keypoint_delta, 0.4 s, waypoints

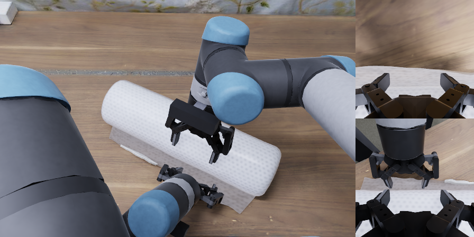R 35 676 342, -17 94 -30, -88 0 48, 85. L 46 778 315, 31 78 54, -87 1 49, 85. Camera 790, 0 85 53, 100 0 0

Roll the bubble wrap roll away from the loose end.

R514500522500499499500499499 L500501500502501496494502500
